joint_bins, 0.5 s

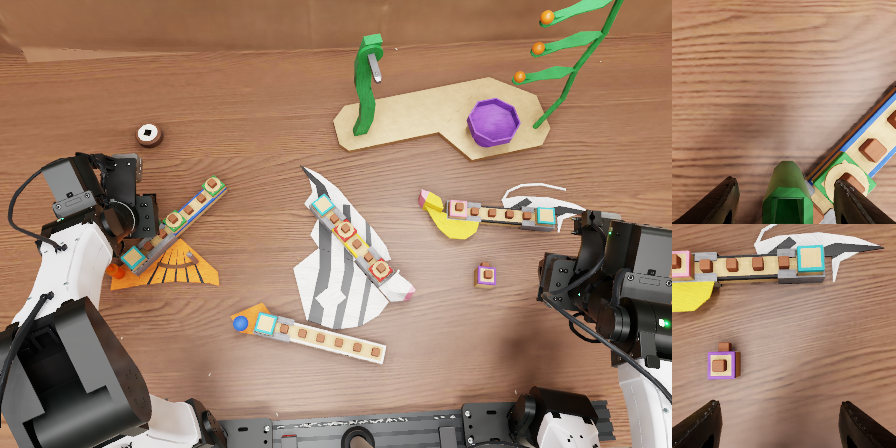R joints -11 50 45 -59 -3 -1, 212 -295 176, 48 -9 -87, -19 -98 0, 57. L joints 21 97 57 -21 10 19, 383 365 87, 50 0 -86, -2 -100 -1, 47. Camera 44 46 888, 34 -2 -94, -6 -100 0

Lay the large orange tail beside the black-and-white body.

128 128 128 128 128 128 155 128 134 121 142 128 126 126
